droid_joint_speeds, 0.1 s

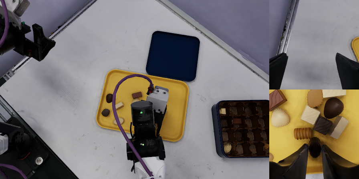R joints 47 121 84 -20 13 18, 350 40 27, 52 24 -82, 43 -90 1, 22. L joints 28 58 52 -27 14 9, 293 421 223, 84 17 -51, 20 -98 0, 86. Camera 247 -6 762, 19 20 -96, 68 -73 -2

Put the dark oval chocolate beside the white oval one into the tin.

[0.00, -0.12, 0.34, -0.51, 0.01, 0.02, 0.80, 0.00, 0.00, 0.00, 0.00, 0.00, 0.00, 0.00]
